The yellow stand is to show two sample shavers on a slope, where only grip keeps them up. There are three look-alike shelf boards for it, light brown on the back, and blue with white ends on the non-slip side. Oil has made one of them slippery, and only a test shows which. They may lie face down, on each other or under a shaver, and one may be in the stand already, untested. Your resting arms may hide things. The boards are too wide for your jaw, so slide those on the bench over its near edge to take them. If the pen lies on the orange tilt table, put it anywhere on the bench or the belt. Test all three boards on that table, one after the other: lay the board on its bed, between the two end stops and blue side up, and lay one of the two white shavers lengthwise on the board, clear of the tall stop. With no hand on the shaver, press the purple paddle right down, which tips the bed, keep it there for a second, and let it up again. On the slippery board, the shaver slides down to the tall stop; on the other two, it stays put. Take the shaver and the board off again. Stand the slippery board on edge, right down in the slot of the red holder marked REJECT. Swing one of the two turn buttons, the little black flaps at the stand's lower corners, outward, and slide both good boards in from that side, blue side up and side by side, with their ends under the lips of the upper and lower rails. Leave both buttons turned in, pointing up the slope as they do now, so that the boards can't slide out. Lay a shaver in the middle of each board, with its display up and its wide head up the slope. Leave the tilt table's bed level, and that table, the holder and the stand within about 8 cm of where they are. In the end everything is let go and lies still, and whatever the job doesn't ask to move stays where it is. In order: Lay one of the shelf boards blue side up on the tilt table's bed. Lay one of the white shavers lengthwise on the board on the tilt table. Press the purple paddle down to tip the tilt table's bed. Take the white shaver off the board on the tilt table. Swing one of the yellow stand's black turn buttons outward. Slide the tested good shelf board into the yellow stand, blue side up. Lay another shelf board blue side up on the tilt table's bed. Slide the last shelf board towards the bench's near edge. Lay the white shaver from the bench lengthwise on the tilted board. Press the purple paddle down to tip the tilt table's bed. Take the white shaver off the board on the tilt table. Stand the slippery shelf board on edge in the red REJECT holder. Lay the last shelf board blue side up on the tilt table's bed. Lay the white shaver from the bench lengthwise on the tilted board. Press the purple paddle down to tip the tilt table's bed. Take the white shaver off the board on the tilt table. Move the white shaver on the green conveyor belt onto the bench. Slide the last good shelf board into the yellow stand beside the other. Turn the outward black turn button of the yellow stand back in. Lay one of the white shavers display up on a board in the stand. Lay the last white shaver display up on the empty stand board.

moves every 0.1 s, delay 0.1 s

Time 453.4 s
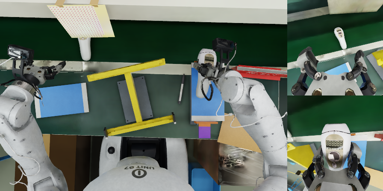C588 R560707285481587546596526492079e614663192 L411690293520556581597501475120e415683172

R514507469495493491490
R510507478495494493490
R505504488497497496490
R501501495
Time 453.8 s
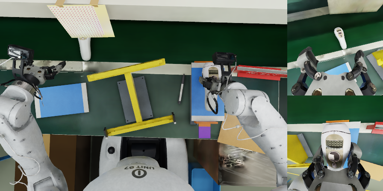C588 R566709274487591539599515499079e620656186 L411690293520556581597501475120e415683172

hold
hold
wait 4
R501509501
R501517501499499499490
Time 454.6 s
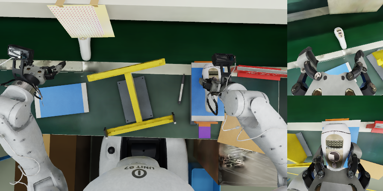C588 R566710273487591538599514500079e620656186 L411690293520556581597501475120e415683172

R500519500
R499516500
R500514500
R499515499
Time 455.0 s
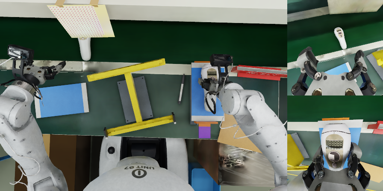C588 R566716273488592538599513500079e619658186 L411690293520556581597501475120e415683172

R499509499499500501525
R499504500499500501525
R499501501499500500522
R499500500500500500505
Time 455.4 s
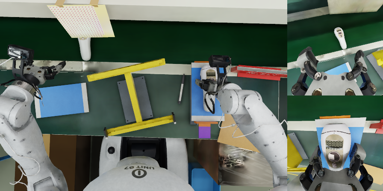C588 R566719273488592537599513500101e618659185 L411690293520556581597501475120e415683172

hold
hold
hold
hold
